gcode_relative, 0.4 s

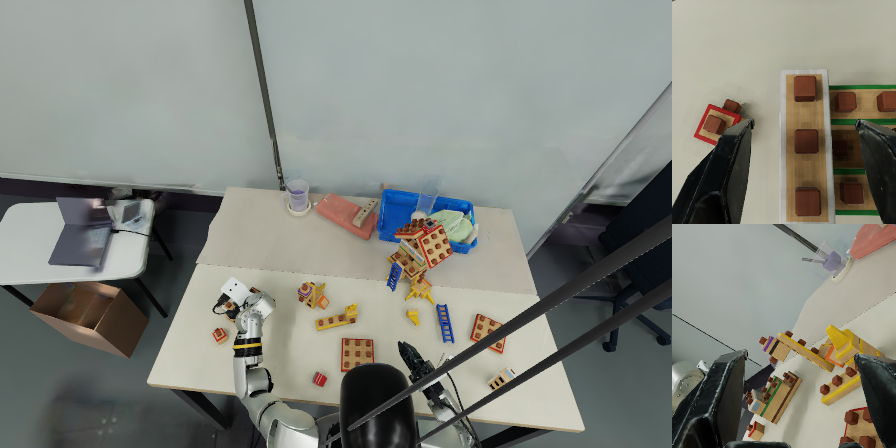R 233 -117 160, 85 51 9, 35 -44 -83, 55. L 353 354 113, 33 63 -71, 87 -49 -3, 49. Camera -103 78 1016, 66 -1 -75, 2 -100 3

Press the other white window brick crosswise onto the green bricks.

T1 G91 G1 X-3.5 Y-40.6 Z-14.5 A-9.0 B4.8 C-12.4 S55.0
T2 G91 G1 X0.0 Y-0.2 Z4.5 A0.0 B0.0 C0.0 S49.6
